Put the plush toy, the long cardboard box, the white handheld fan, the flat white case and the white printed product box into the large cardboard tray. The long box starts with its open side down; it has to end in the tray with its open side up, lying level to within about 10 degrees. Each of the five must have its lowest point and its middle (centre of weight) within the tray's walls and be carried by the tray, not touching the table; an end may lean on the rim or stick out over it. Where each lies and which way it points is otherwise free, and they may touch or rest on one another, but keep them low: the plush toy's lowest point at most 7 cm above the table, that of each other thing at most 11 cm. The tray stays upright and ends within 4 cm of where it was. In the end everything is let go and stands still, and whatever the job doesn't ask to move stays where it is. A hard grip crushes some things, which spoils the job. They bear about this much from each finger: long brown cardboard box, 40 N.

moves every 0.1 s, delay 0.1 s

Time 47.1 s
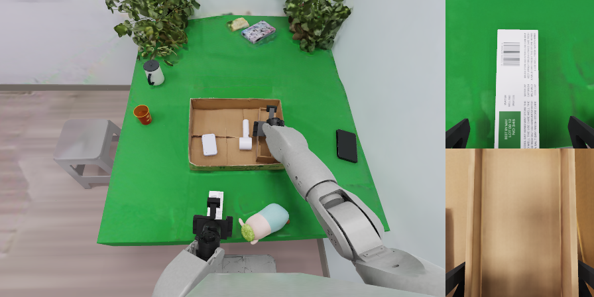C563 R552725389505587550599501489089e568635264 L492713287503585552600501493089e435637169 E500563

hold
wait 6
R500491500 L501506502499501500500
R501482500 L501513504497501500500
R500466498502499500500 L501523509494501500500
R502456494 L501532511492500500500
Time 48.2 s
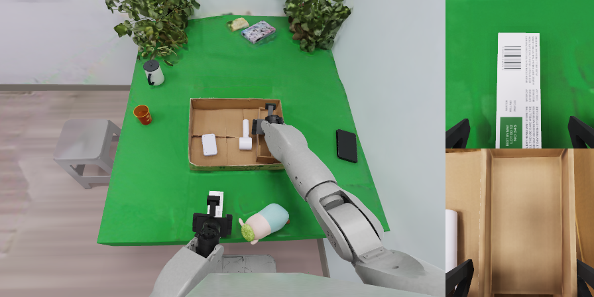C563 R551719390505587550599500490089e569636262 L491716288503586550600501492089e436639172 E500563

R510454473508496500500 L503531514495500500500
R514456456514493500500 L502527515e504508522
R522464433519491500500e567524407 L501523511e500506518
R527467417522489499500e579517393 L501521507
R528467405525487499500e586506384 L499515506
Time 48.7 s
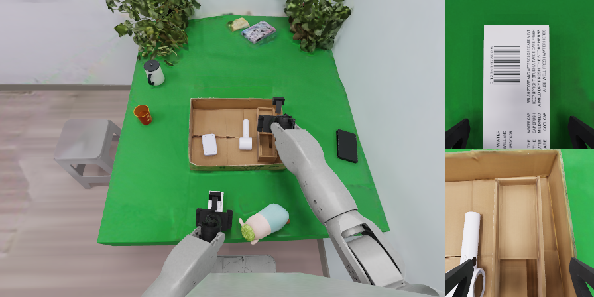C563 R554700381501578562600502495089e581643243 L492729294504589545600500492089e438643181 E500563

R526467405525487499500e582497386 L500512503
R520470413523488499500e572491398 L502506502
R519473408518489499500e566486400 L502503501500500500492
R518476404514491500500e560480402 L502501500500500499492
R516482414509493500500e549479415 L502501499500500499485
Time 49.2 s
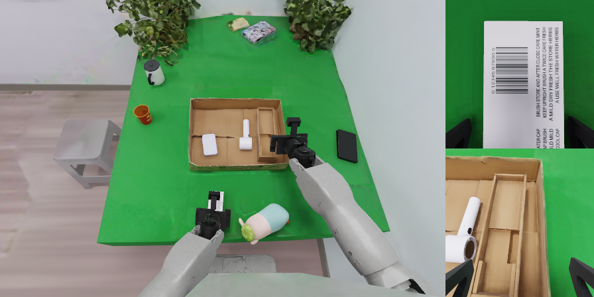C563 R562692359496563578600501505089e600644216 L491733295503589545600501492083e438643184 E500563

R513486425506495500500e539480428 L502501499500500500485
R511490446504496500500e528484449 L501501499500500500485
R507496466502497499500e517489469 L501501499500500500485
R503501485 L500501499500500500485
L500500500500500500485
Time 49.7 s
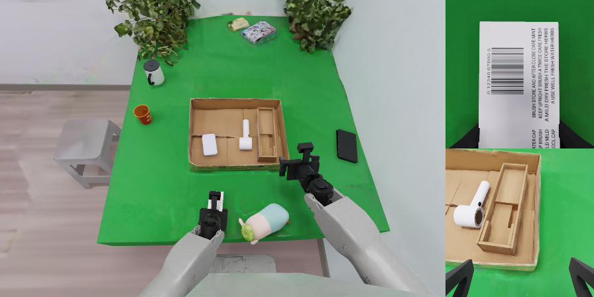C563 R566689337491558581599500510089e612639195 L492733295504589545600500492056e439643184 E500563

R499497502 L500500500500500500485
R499498501 L500500500500500500492
L500491500500500500492
L500482500500500500492
L500469507501499500490
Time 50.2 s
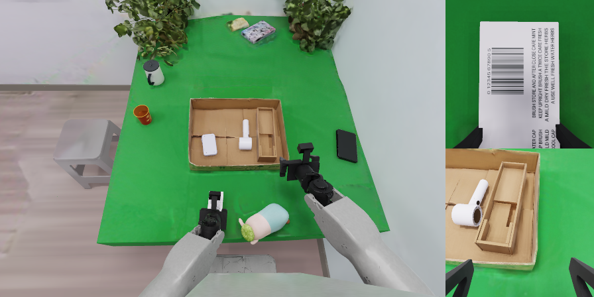C563 R566689338491558581599500510089e612639195 L492731294503590544600501491053e438643184 E500563

L499460514e491498501
L497466518503499499490e490499506
L498474522505500499490
L495487515504500501490
L497493507
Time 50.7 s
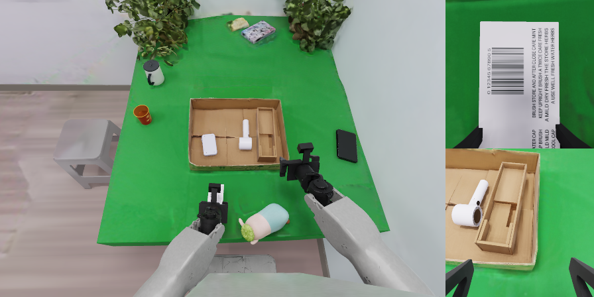C563 R566689338491558581599500511089e612639195 L492719299503588547600500493053e437643184 E500563

L498496503
L498496502
L499496502
L499496502
L499498502
L499499501
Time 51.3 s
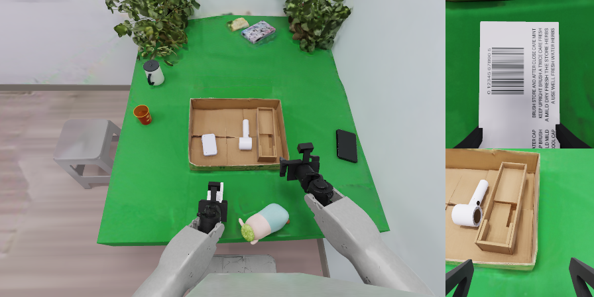C563 R566689338491558581599500511089e612639195 L492718300503588548600500493053e437643184 E500563

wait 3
L499494507501499500490
L499490514503498500490
L498482531507497499490
L496477544511496499490
L495474559513494499490
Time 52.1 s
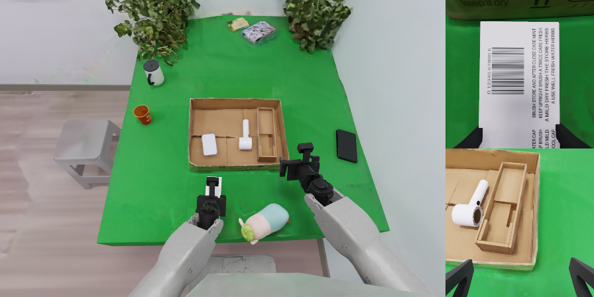C563 R566689338491558581599500511089e612639195 L490714307501585553600501495053e437644187 E500563

L495475567514493498490
L496479571509493498490
L496482571504494498490
L497487573496494498490
L497490575491493497490
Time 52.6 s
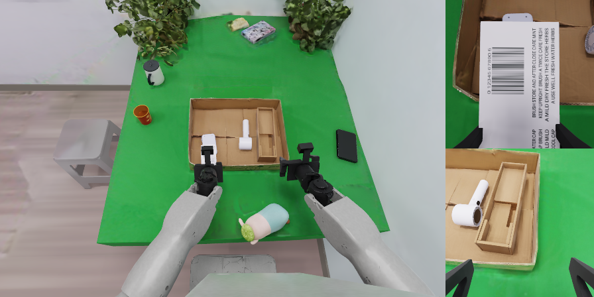C563 R566689338491558581599500511089e612639195 L486705338496576564600500506053e444647206 E500563

L498497574487494498490e540498578
L500502575486495498490e538491585
L501515567486497498490e529486582
L500525562487498498490e522481581
L500535546490499499490e513482564
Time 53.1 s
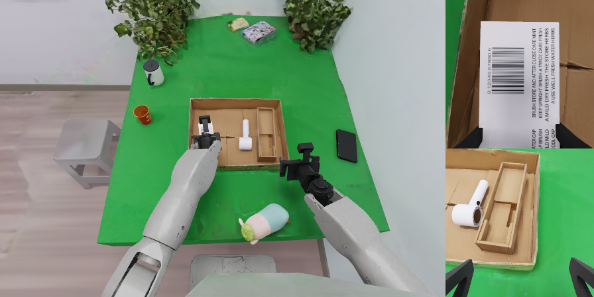C563 R566689338491558581599500511089e612639195 L484706365493586551599500513053e455647233 E500563

L500540532494500499490e509484550
L502537517497500500490e505489532
L503529505
L503522497
L504517497
